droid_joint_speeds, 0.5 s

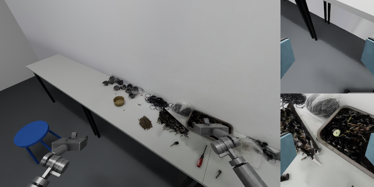R joints 111 -89 72 79 -11 -53 -157, 539 -401 172, 75 -2 -67, 0 -100 2, 82. L joints -80 -91 106 -98 21 45 -23, 482 396 111, 73 0 -69, 0 -100 0, 82. Torso joints 119. Base. Camera 72 1 854, 75 0 -66, 0 -100 0

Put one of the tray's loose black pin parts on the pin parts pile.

[0.00, 0.00, 0.00, 0.00, 0.00, 0.00, 0.00, 0.00, 0.00, 0.00, 0.00, 0.00, 0.00, 0.00, 0.00, 0.00, 0.000, 0.049, 0.009, 0.079]
